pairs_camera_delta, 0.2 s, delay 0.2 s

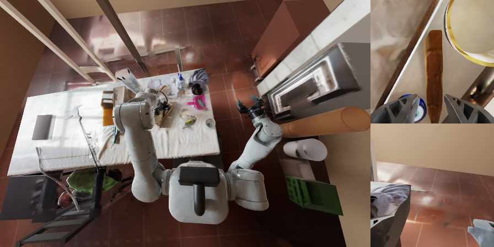R 386 -158 670, -19 -84 51, 97 -25 -5, 79. L -191 -118 894, 10 16 98, -99 -5 11, 25. Camera 870, -9 -22 -97

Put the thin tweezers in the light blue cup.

L: position x=-3 y=-6 z=-23 rotation rx=+1.2 ry=-3.3 rz=-7.6 grip=-1
